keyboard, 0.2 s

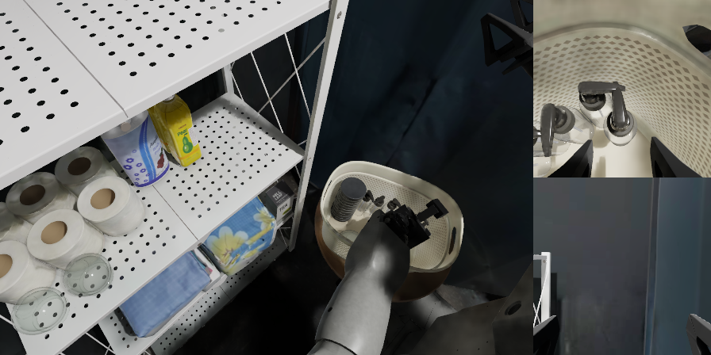R 404 270 505, -62 -38 69, 76 -4 65, 89. L 429 781 321, 67 69 28, 38 0 -92, 40. Camera 610, 0 85 53, 100 -1 0

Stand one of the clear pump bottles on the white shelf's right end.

L> d11 f11 w5
